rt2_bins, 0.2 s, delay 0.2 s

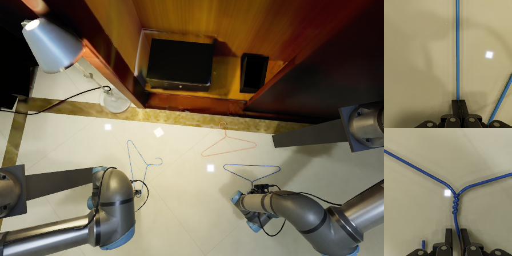R -296 -381 14, 15 -2 -99, -10 -99 0, 12. L -158 405 14, 0 0 -100, 3 -100 0, 3. Camera 8 3 1303, 15 -4 -99, -18 -98 1

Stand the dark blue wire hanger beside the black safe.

0 128 128 128 128 128 128 219 128 128 147 128 128 128 255
